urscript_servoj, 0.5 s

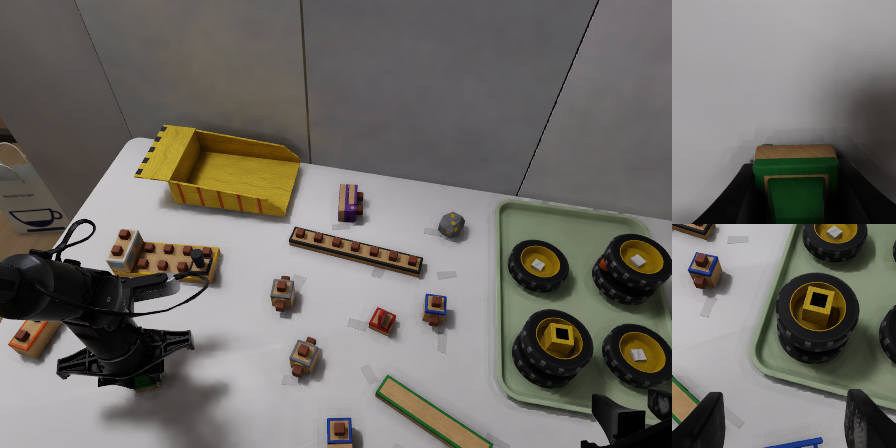R joints 22 36 -27 -7 39 7, 198 -241 219, 68 23 -69, 31 -95 0, 51. L joints 1 92 -24 -1 25 -24, 184 310 17, 0 0 -100, 45 -89 1, 31. Camera -20 -9 693, 61 14 -78, 22 -97 0
servoj([0.3908, 0.6256, -0.4777, -0.1227, 0.6874, 0.1307]) # right
rq_move(126) # right
servoj([0.0248, 1.5999, -0.4160, -0.0235, 0.4447, -0.4228]) # left
rq_move(177) # left

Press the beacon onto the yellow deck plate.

servoj([0.3917, 0.6267, -0.4717, -0.1245, 0.6967, 0.1302]) # right
servoj([0.0284, 1.4537, -0.4782, -0.0169, 0.6581, -0.4202]) # left
rq_move(255) # left
